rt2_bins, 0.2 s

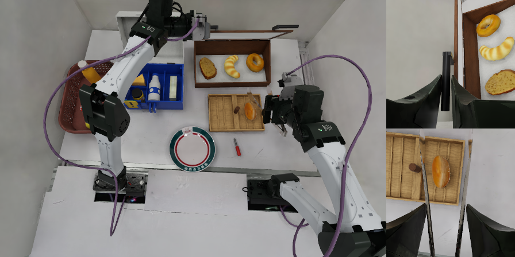R 274 -262 184, 70 11 -70, 16 -99 0, 57. L 519 -4 314, 33 -91 -26, -70 -5 -71, 11. Camera -26 25 839, 31 0 -95, 5 -100 2

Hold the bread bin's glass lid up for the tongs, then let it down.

0 128 128 128 128 128 128 96 128 128 128 128 128 128 239
